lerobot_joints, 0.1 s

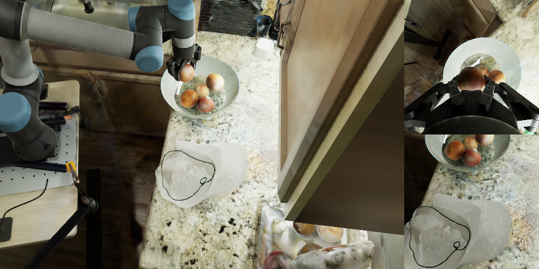R joints -184 -75 98 -112 -90 -126, 579 91 165, -1 0 -100, 86 52 0, 61. Camera 490 -757 1121, 9 52 -85, 98 -18 0
{"j1.pos": -184.3, "j2.pos": -75.0, "j3.pos": 97.8, "j4.pos": -112.4, "j5.pos": -89.9, "j6.pos": -125.5, "grip.pos": 72}

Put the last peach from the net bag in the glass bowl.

{"j1.pos": -180.5, "j2.pos": -73.0, "j3.pos": 96.8, "j4.pos": -113.9, "j5.pos": -90.1, "j6.pos": -120.4, "grip.pos": 71}
